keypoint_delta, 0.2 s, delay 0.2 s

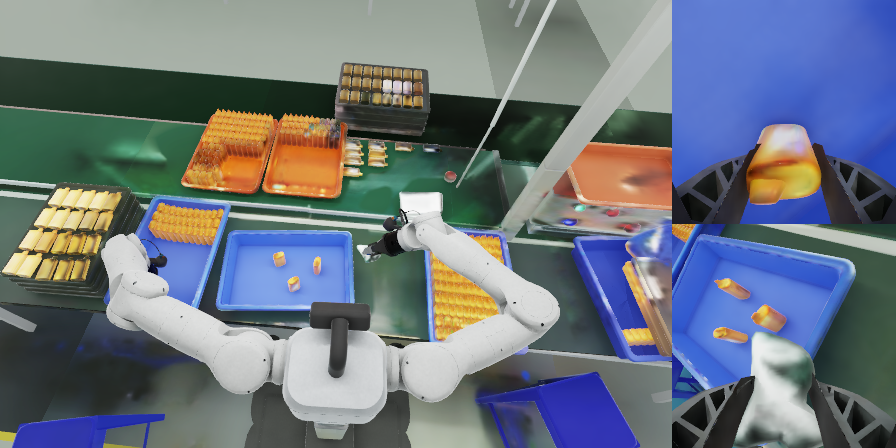R 131 1058 591, -61 78 15, 74 49 45, 41. L -604 1223 532, 0 100 0, 62 0 -79, 40. Camera 1273, 2 83 55, 100 -2 0

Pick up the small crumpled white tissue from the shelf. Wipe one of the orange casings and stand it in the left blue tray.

R500500500530520518470480482 L499498500512500487488499515
